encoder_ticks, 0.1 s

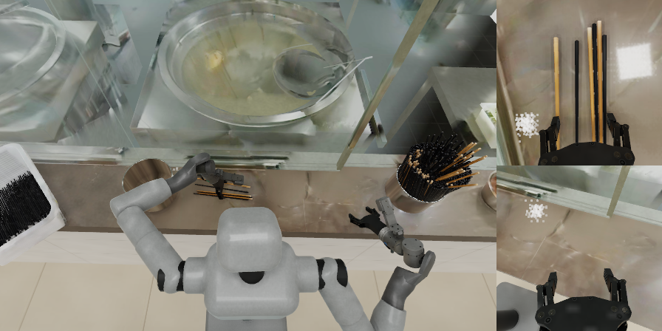R joints -52 29 79 -126 29 44 69, 260 -441 185, 77 27 -58, 35 -93 3, 72. L joints -86 42 98 -94 -25 39 -57, 449 112 19, 9 -27 -96, -99 10 -12, 72. Camera -155 24 1202, 53 -2 -85, -1 -100 2
1454,2378,2944,613,2373,2549,2834,72,1070,2531,3160,976,1768,2491,1399,72

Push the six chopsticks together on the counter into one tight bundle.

1454,2378,2944,613,2373,2549,2834,72,1064,2521,3166,986,1778,2489,1394,72
